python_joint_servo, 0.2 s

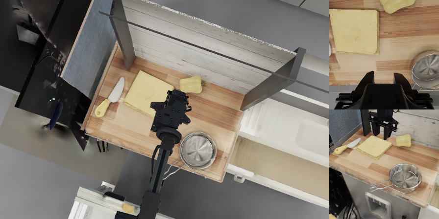R joints 6 14 8 7 71 7, 327 49 121, -9 8 -99, -8 -99 -8, 31. Camera 231 23 1005, 12 4 -99, 35 -94 0
arm.servo_j([0.097, 0.250, 0.142, 0.118, 1.234, 0.127])
arm.gripper.move(0.031)

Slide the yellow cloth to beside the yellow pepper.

arm.servo_j([0.225, 0.394, 0.068, 0.059, 1.106, 0.239])
arm.gripper.move(0.030)
